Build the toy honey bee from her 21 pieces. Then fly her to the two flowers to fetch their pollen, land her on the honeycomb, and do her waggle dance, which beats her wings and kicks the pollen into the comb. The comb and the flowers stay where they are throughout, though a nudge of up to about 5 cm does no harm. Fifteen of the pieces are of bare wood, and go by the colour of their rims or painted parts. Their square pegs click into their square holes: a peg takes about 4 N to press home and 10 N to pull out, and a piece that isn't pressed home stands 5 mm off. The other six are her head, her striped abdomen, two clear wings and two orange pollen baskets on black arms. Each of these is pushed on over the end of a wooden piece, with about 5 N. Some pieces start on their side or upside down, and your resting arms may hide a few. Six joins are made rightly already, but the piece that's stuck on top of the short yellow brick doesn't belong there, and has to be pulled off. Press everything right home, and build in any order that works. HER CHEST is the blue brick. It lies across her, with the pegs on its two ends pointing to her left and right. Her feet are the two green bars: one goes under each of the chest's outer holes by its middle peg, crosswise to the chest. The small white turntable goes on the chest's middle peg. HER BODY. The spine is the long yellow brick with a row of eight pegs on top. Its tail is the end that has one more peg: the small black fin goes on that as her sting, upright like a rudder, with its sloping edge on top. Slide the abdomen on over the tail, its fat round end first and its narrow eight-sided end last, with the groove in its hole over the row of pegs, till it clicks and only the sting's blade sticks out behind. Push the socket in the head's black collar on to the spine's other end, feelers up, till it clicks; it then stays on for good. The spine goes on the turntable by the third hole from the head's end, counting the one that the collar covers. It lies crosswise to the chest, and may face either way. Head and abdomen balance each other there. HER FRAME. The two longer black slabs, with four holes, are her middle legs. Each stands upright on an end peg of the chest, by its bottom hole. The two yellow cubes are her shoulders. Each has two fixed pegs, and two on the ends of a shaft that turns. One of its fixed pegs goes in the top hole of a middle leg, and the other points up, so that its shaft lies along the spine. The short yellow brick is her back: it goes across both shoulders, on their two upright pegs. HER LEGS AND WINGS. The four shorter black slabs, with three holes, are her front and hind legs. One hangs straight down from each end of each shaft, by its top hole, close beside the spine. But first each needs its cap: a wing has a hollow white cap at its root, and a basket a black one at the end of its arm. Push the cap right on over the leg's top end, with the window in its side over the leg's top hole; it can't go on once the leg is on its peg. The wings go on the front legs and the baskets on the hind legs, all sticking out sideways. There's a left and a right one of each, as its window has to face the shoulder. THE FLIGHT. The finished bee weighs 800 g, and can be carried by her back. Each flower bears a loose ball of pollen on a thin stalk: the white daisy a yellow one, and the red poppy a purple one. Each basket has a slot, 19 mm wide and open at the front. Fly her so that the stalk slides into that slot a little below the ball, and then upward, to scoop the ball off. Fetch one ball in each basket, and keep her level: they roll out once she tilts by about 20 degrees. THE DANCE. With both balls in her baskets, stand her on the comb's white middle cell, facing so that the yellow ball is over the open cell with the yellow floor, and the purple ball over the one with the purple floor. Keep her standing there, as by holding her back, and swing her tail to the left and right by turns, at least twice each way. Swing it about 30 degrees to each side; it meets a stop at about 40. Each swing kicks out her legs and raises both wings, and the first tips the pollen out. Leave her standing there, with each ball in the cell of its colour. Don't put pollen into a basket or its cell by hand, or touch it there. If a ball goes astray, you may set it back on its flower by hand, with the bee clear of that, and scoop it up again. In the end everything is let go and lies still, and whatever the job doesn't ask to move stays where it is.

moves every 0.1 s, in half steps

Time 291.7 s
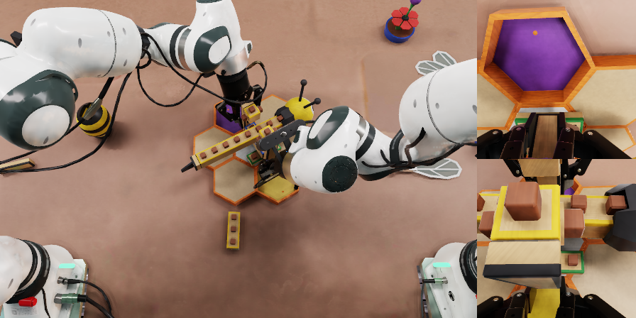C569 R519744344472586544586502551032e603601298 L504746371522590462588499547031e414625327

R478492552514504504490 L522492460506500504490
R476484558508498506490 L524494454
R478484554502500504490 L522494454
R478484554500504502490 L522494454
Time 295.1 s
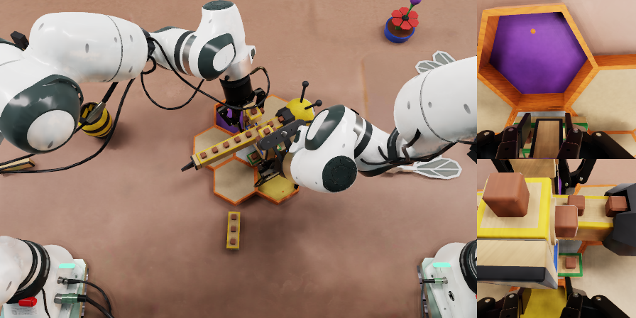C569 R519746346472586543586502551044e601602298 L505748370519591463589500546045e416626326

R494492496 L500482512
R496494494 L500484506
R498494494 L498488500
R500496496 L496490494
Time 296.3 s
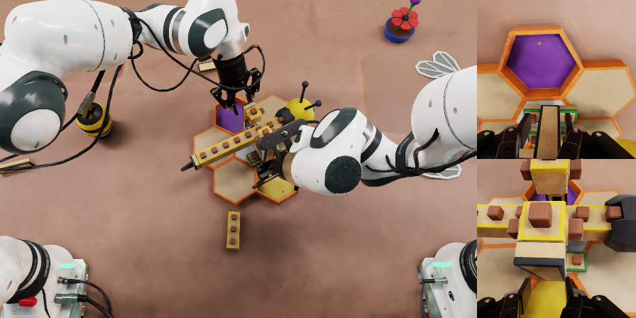C569 R518737341471586542587505549044e607598294 L501734377521592466587498549045e411620324

R508472440488514492500 L406486524496470492500
R498488438486516490500 L396496520498468490500
R504496452490512490500 L420502508500476492500
R500502454488512490525 L420502506500474492531
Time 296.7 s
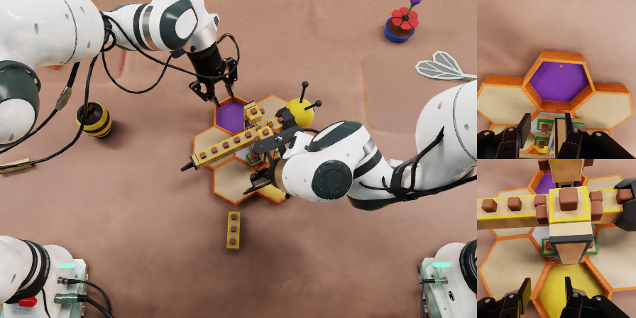C569 R515735334475589538590507543044e609596291 L489733382528590468580496560045e405614323

R496504452484516490525 L422500506500472492531
R488508446482518488524 L414500512502468490530
R490508454486514490512 L424500508502474492516
R482508454486514490500 L418498510502474492500
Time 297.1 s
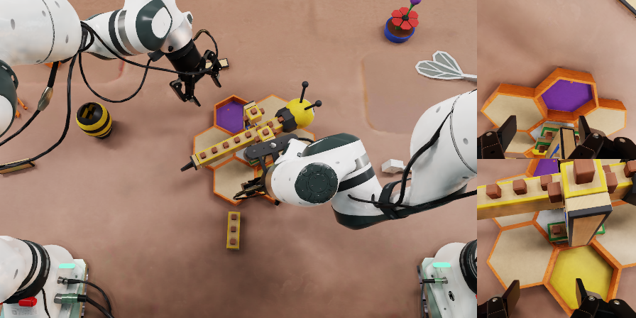C569 R513736326481593533594508533070e608596289 L477733386537589472570493571076e398609320

R474512454482516490500 L416498510502472492500
R468516450480518488500 L408498514502468492500
R470518458482512490500 L422500510502474494500
R466522454482512490500 L418500510502472494500
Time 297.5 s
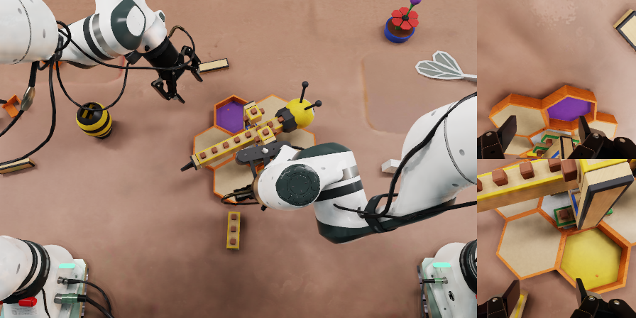C569 R509735320486595527597508524070e606597288 L466732389543587477560491580076e393606318

R466526452480514488500 L418498512502470492500
R462526446476518488500 L410498516502468492500
R468522454480512490500 L424500510502474494500
R466522450480512490500 L420500510502474494500
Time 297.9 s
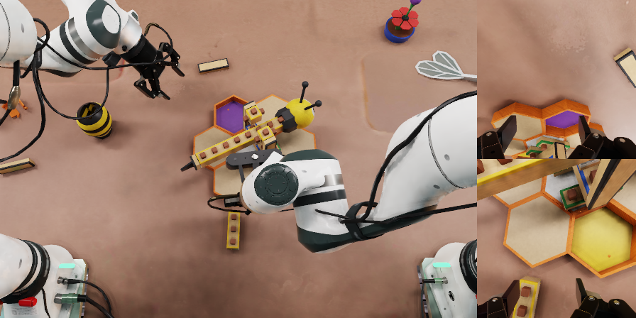C569 R504737314490598520599507515070e602599289 L454732392549585484547489587076e388603316

R466524448478514488500 L418498512502470494500
R462524440476518488500 L410498516502468492500
R466520450478514490500 L422500510502474494500
R464522446478514490500 L418500512502474494500
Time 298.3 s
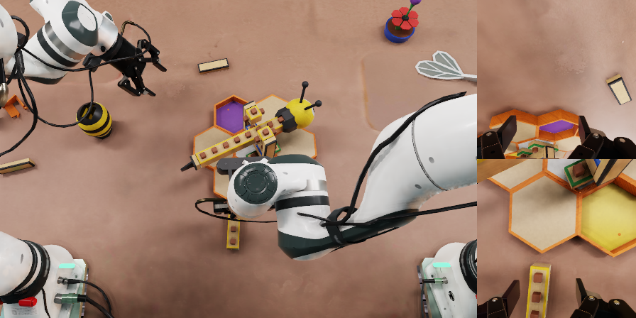C569 R499738308494599512600505506070e598602291 L443732396555583491534488593076e384601314

R466524444476516490500 L418498514502470494500
R462524436474518490500 L410498518502468494500
R468520446478514490500 L424500510502474496500
R478518460484510492500 L420500510502474496500
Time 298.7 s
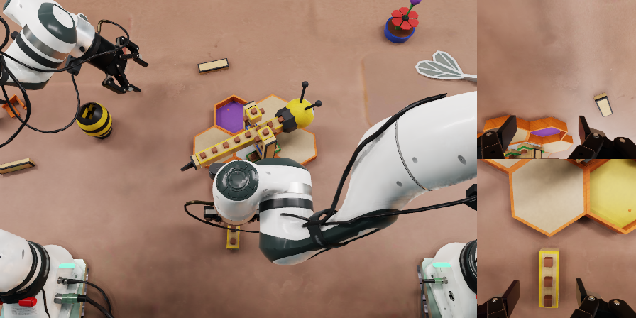C569 R494740302497600504600503498070e594605292 L432731400558581498521487597076e381600312

R488516474490506494500 L418500512502470496500
R496512480492504494500 L410500516502466494500
R500510480492504494500 L424500510502474496500
R502508480492502494500 L420500510500474496500
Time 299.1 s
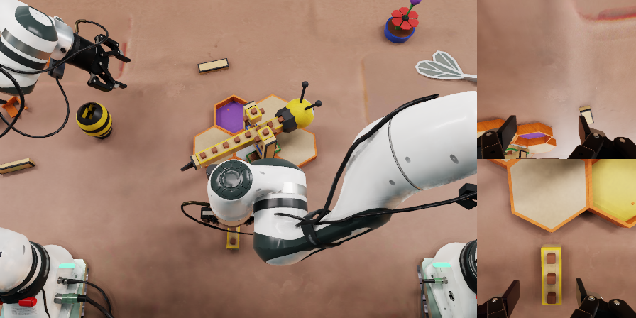C569 R494741300499600502600501496070e592606293 L420731404561579507507486599076e378599311

R500508484494500496500 L418498512500472494500
R498506492 L410498516500468494500
R500506500 L426500508500474494500
R500504504 L422500508500474494500
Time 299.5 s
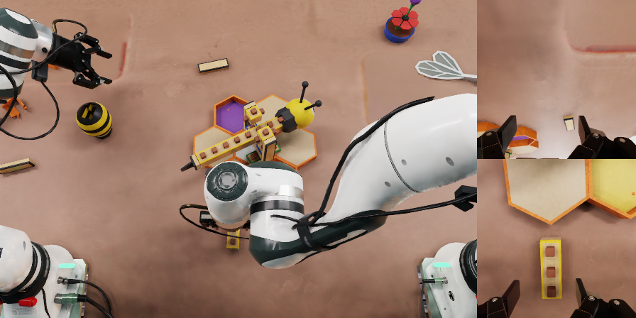C569 R493741298500600499600500495070e591607293 L409731408561577516492486599076e375599311

R502500506 L422498510500472494500
R500498504 L412498512500468492500
L428498508500474494500
L424498506500474494500
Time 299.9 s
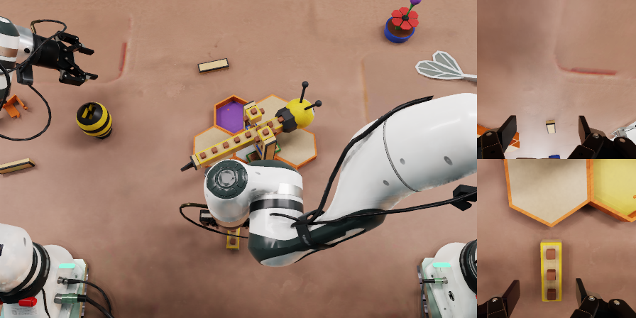C569 R493742299500600499600500496070e591607293 L397730411561575525478486597076e372599311

L424498508500472492500
L414498512500468490500
L430500506500476492500
L426502508498474492500
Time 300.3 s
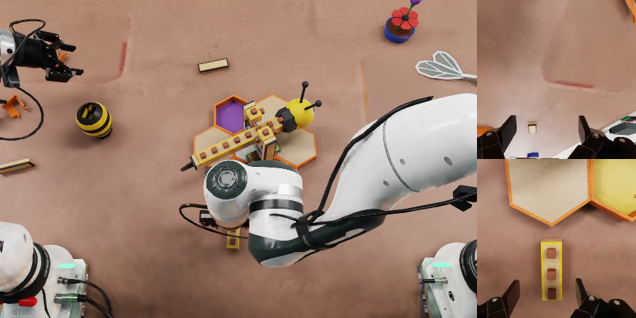C569 R493742299500600499600500497070e591607293 L385729415560573533464487592076e370599311

L424504512498472492500
L414506516498468490500
L430508512498474492500
L426510516498474492500
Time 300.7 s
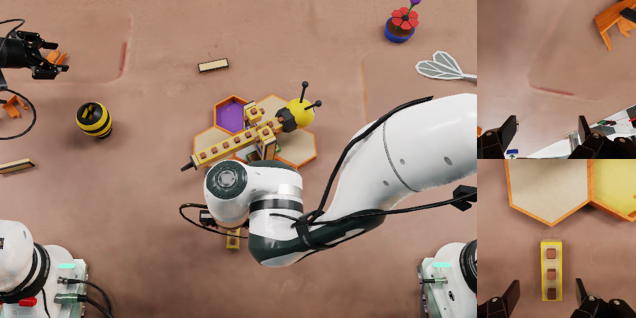C569 R493742299500600499600500497070e591607293 L375728417557571541453488587076e367599311

L422512522496472492500
L412512528496468490500
L426514526496474490500
L422516528496472490500
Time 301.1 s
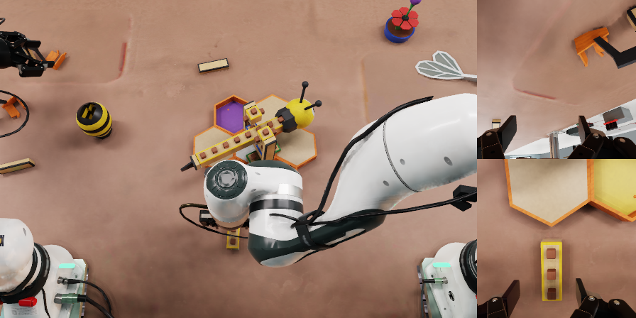C569 R493742299500600499600500497070e591607293 L363727419553569549441489580076e365599311

L418518532494468488500
L408518536494464488500
L424518530494472490500
L422518530494472490500
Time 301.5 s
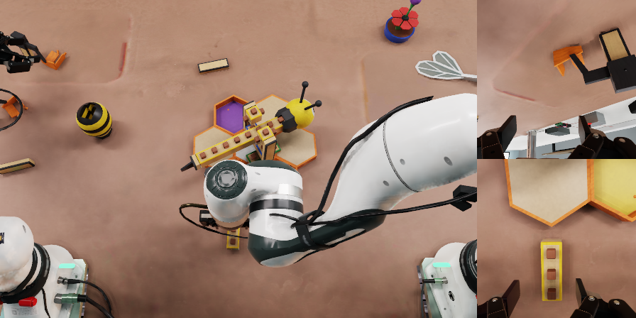C569 R493742299500600499600500497070e591607293 L352726423549567556430491571076e362601313

L418518532494468488500
L410518534494466488500
L422520528494472490500
L428522526494474490500
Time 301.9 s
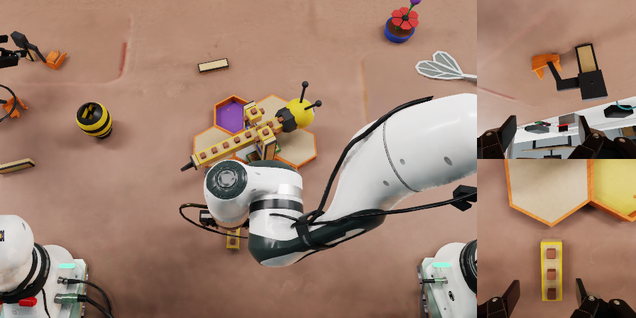C569 R493742299500600499600500497070e591607293 L341726427543565562421494561076e360602315

L436522524496476492500
L444522522496478492500
L450522520496480492500
L454522516494482494500
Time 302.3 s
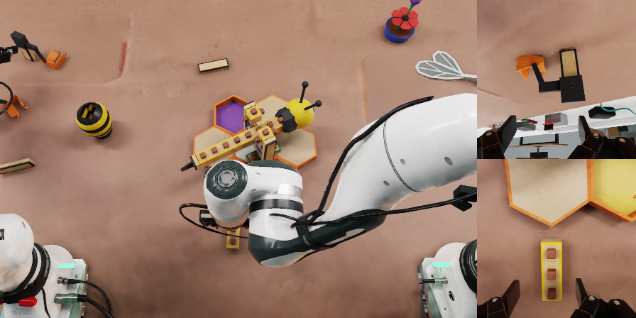C569 R493741299500600499600500497070e591607293 L334726429540564566416496554076e359604316

L460522514494484494500
L464522514494486494500
L466522512494486494500
L466522512494486496500
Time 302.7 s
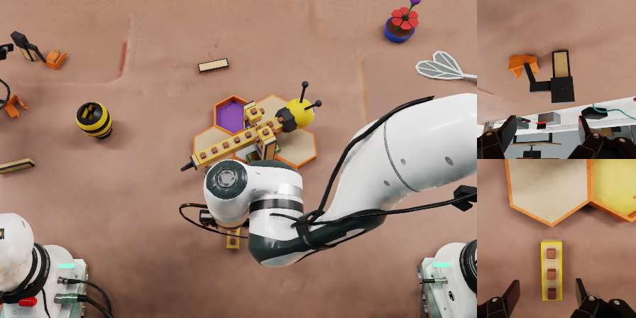C569 R493741299500600499600500496070e591607293 L330725430538563567414498551076e358604317

L466524512494486496500
L470524510494488496500
L476524508494490496500
L480526506494490498500
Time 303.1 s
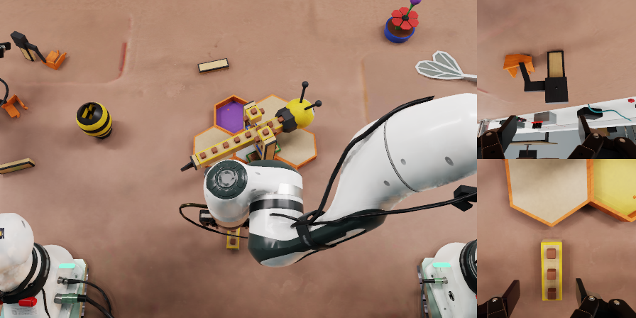C569 R493741299500600499600500496070e591607293 L328725431537563568413498549076e357605318

L482524504496492498500
L484524504496492498500
L484524504494492498500
L488522504496494498500
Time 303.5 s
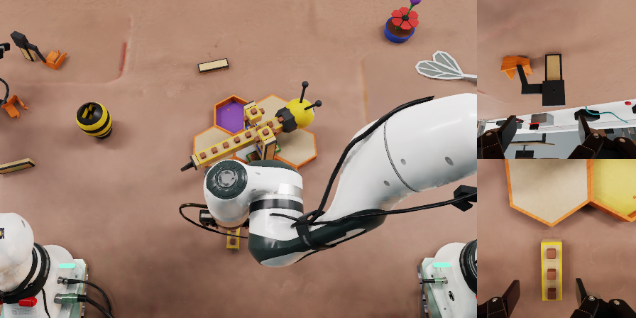C569 R493741299500600499600500496070e591607293 L327727431536564568412499547076e357605318

L494516504
L498508504
hold
hold
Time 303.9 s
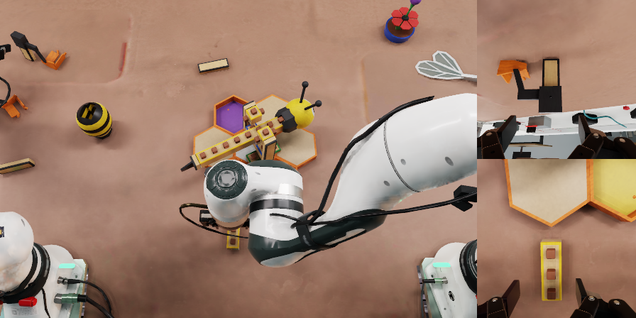C569 R493741299500600499600500497070e591607293 L326729432535564568411500546076e356607320

L502494500
L502496498
L502496496
L502496496
L502496496
L502496496
L502496496
L502496496
L502496496
L502496496
L502496496
L502498496
L502498496
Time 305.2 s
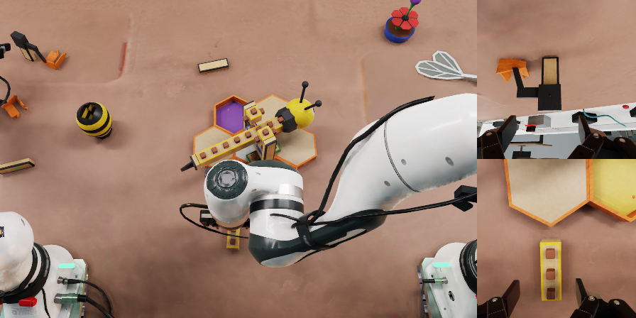C569 R493741299500600499600500497070e591606293 L326728432535564568411500546076e356606320

L502500496
L502500496
L502500496
hold
R502516500502502500500
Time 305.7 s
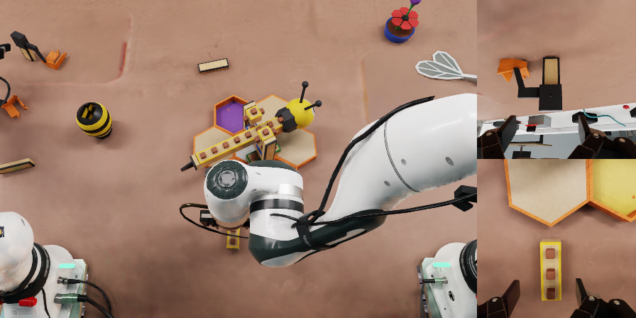C569 R494741299500600499600500496070e591607293 L326728432535564568411500546076e356606320

R504532498
R502546498
R498558500
R490562500
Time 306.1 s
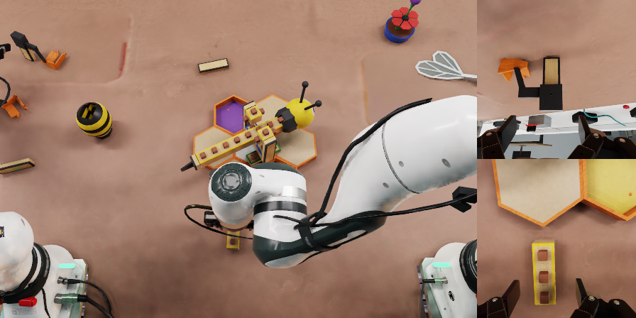C569 R496745298501600499600499495070e591607293 L326728432535564568411500546076e356606319

R486564500
R482560502
R482554504
R480546504
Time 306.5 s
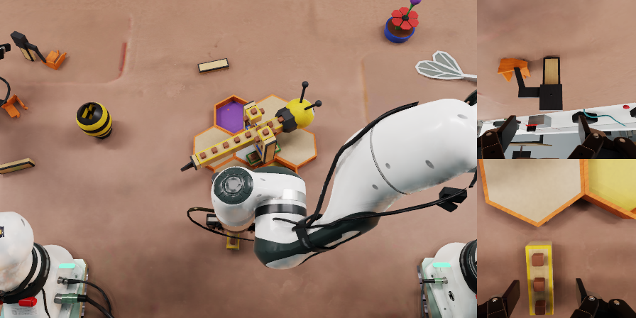C569 R497751298501600499600499495070e588609294 L326728432535564568411500546076e356606319

R480542504
R480538504
R478538504
R478540504
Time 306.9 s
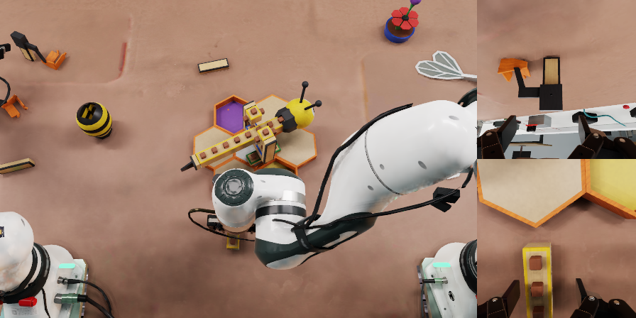C569 R497753298501600499600499495070e587610294 L326728432535564568411500546076e356606319

R478536504
R478532504
R478528504
R478524506
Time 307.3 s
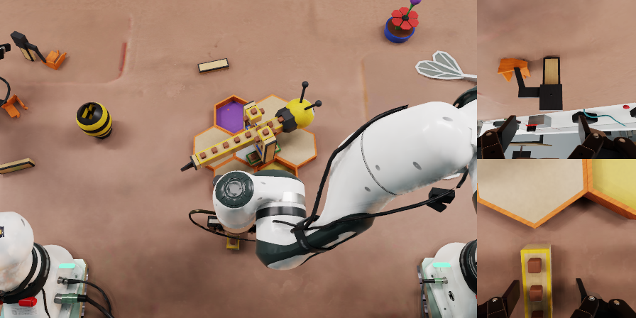C569 R497755298501600499600499495070e586611294 L326728432535564568411500546076e356606319

R478520504
R482516502
R486508502
R492502502
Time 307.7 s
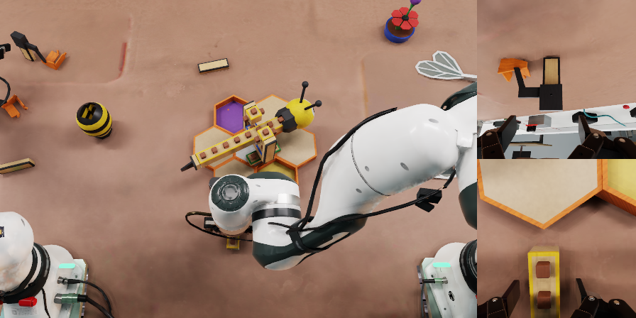C569 R494758298500600500600500496070e584614295 L326728432535564568411500546076e356606319

R498496502
R504494502
R506494500
R506496500
R506496500
R506496500
R506496500
R506496500
R506496500
R506496500
R506496500
R506496500
R506496500
R506496500
R506496500
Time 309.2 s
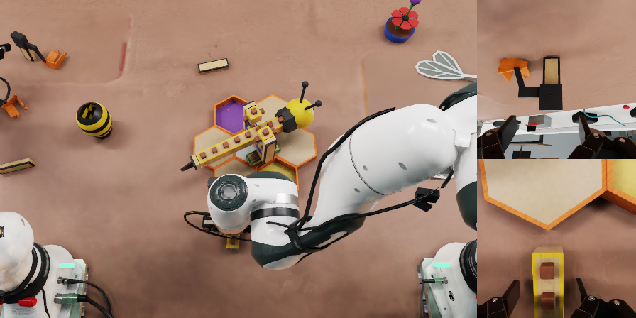C569 R493758299500600500600500496070e583614295 L326728432535564568411500546076e356606319

R506496500
R506498500
R504498500
hold
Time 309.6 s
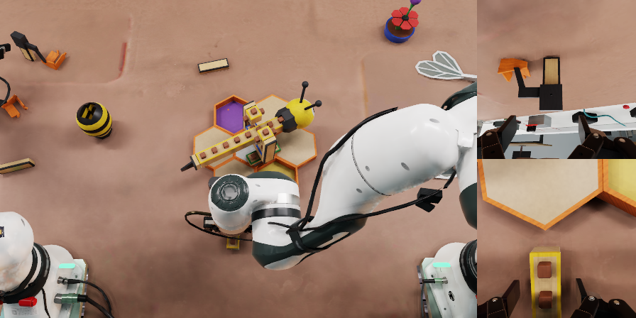C569 R494757299500600501600500496070e584614295 L326728432535564568411500546076e356606319

hold
R500502500500502500460
R500502500500502500460
R500502500500502500460
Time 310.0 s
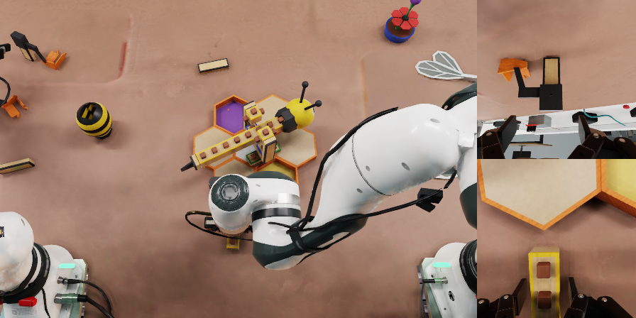C569 R494757299500600501600500495046e584614295 L326728432535564568411500546076e356606319

R498500500500500500460
R498500500500500500461
R498500500500500500468
R498500500500500500468
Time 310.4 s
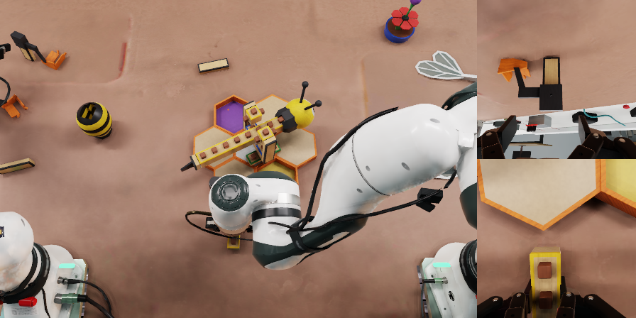C569 R494757299500600501600500495032e584613295 L326728432535564568411500546076e356606319

R498500500500500500468
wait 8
R498474502
R500448504
R506420524498494500490
R514402542498488500490
R524392570496480502490
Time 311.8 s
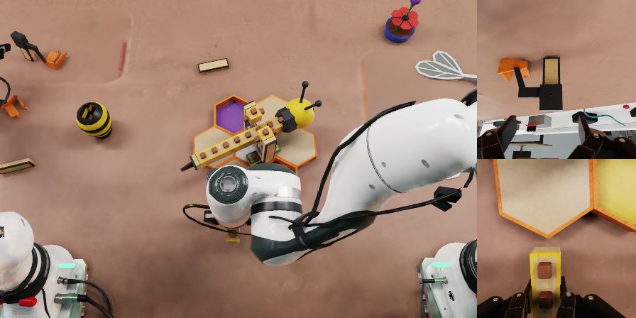C569 R494749302501600503600499497032e587610293 L326728432535564568411500546076e356606319

R534392590494474502490
R542394602494470500490
R548398604492468500490
R546400602492466500490
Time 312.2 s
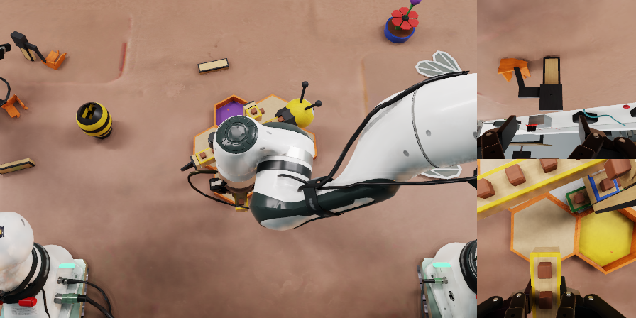C569 R500731321501600503599499511032e598602294 L326728432535564568411500546076e356606319

R540400598492466502490
R534398598494466502490
R528398598494466502490
R524398600492466502490
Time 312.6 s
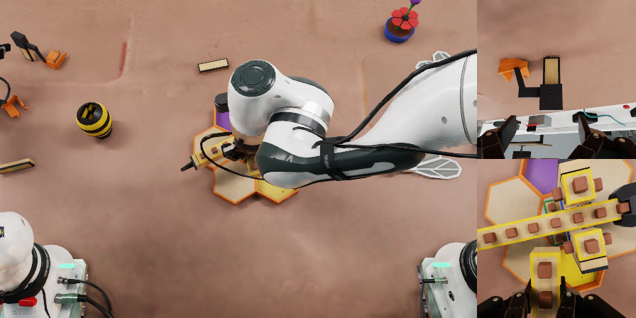C569 R507716337502600503596497527032e606598294 L326728432535564568411500546076e356606319

R522398602492466504490
R520404604492468504490
R518412604492468504490
R510450578492474504490
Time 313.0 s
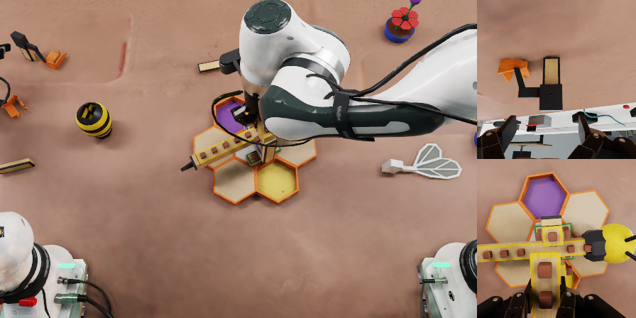C569 R512701354502600503591497541032e610597294 L326728432535564568411500546076e356606319

R502486554492480504490
R494510526492486504490
R486528508492490504490
R482534502492492504490
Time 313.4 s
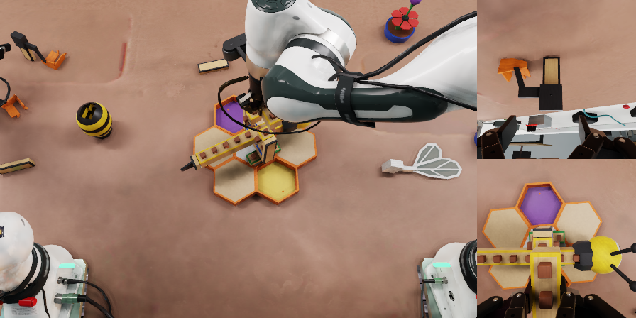C569 R514700358502600503589497545032e611597295 L326728432535564568411500546076e356606319

R482538502492494504490
R482540504492494504490
R480540504494494506490
R480538506494494506490
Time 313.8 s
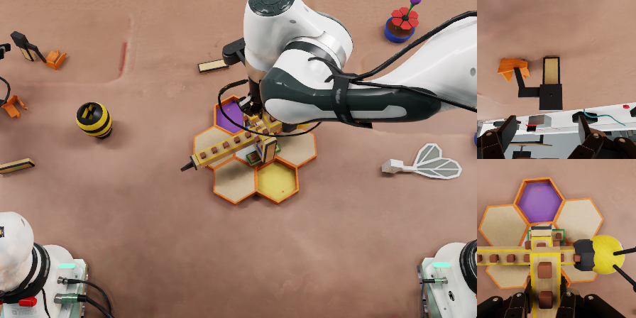C569 R514703358503600501589497545032e610598297 L326728432535564568411500546076e356606319

R480538506496494508490
R480532506496494508490
R482528506496494508490
R482522506496494506490
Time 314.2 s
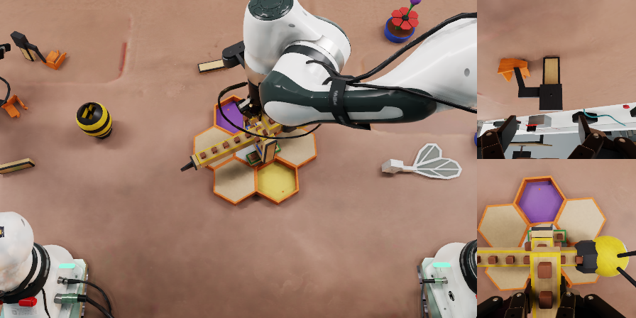C569 R514705358503600501589497545032e609598297 L326728432535564568411500546076e356606319

R482518508496496506490
R482518508496496506490
R482518508496496506490
R484516506496496506490
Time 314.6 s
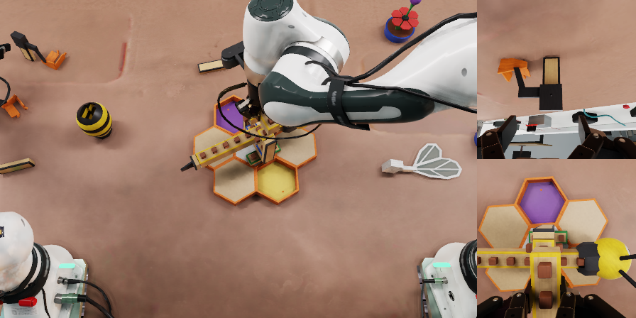C569 R513706358502600501588498547032e609599298 L326728432535564568411500546076e356606319

R488512506496498504490
R492504504
R494498502
R494494500
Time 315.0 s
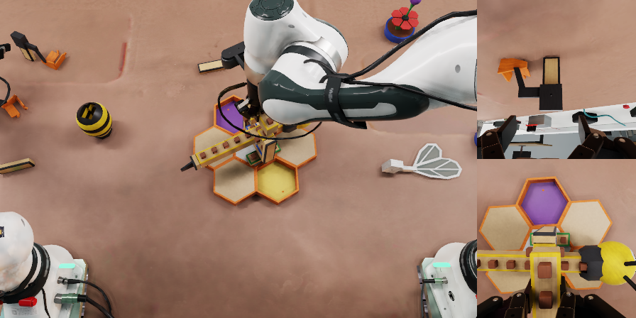C569 R513708359500600500588500547032e608599299 L326728432535564568411500546076e356606319

R494492498
R496496496
hold
hold
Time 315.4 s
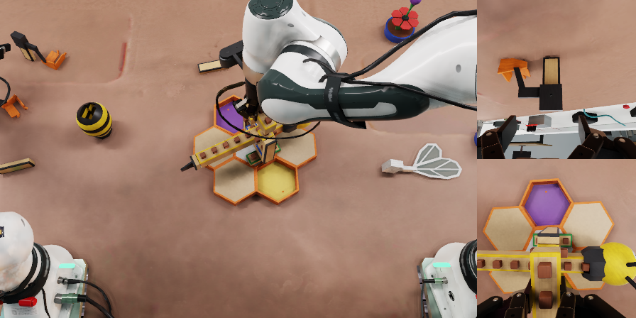C569 R511707359500600500588501547032e608599299 L326728432535564568411500546076e356606319

R504502498
R504500500
hold
hold
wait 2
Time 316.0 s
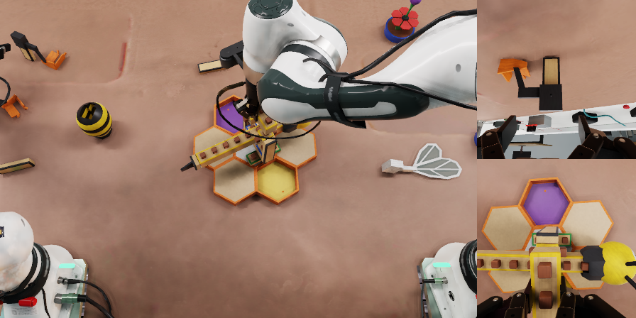C569 R512707359500600499588500547032e608599299 L326728432535564568411500546076e356606319

hold
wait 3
R500504498502502500490
R498506496502506498490
R498508496502506498490
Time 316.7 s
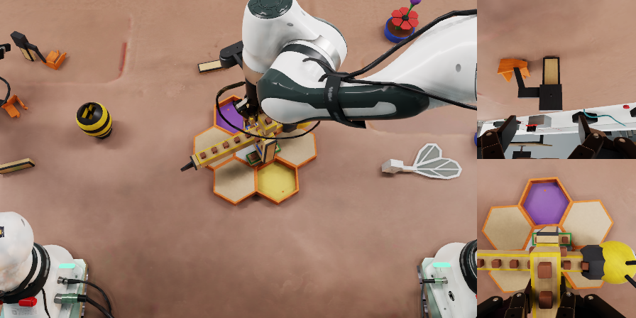C569 R512707359500600499589500546032e608599299 L326728432535564568411500546076e356606319

R500510496
R500510498
R500510500
R500508500
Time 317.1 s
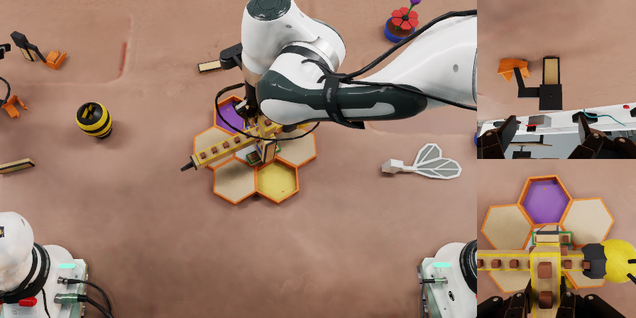C569 R512708358501600498589500546032e608600300 L326728432535564568411500546076e356606319

R500508502
R500508502
R500508502
R500506502
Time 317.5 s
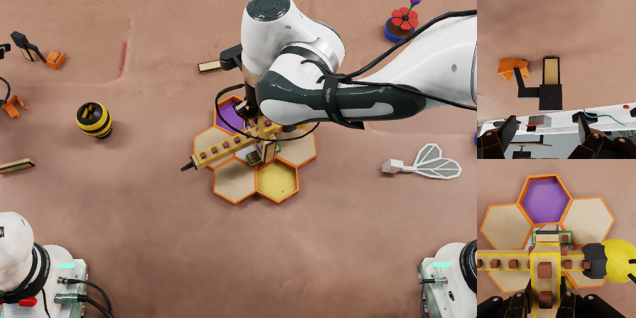C569 R512709358501600498589500546032e608600300 L326728432535564568411500546076e356606319

R500506502
R498506502
R498506502
R498506502
R500506504
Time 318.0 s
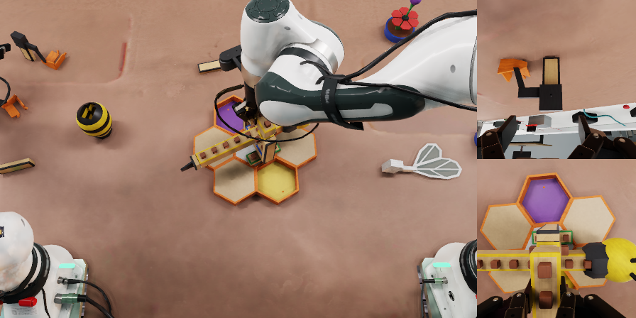C569 R512709358501600498589500545032e607600300 L326728432535564568411500546076e356606319

R502506506
R504506506
R506506504
R506504502
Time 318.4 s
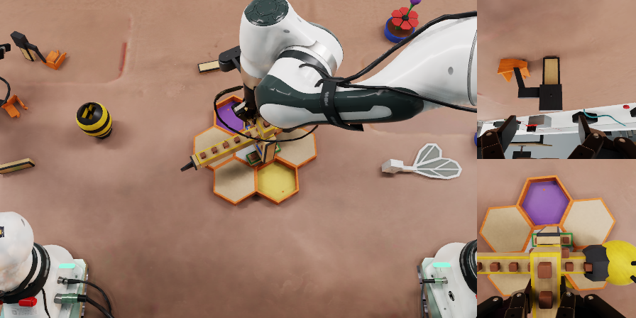C569 R511710358501600500589499545032e607600300 L326728432535564568411500546076e356606319

R504504500
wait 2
R504502500
hold
R502504500
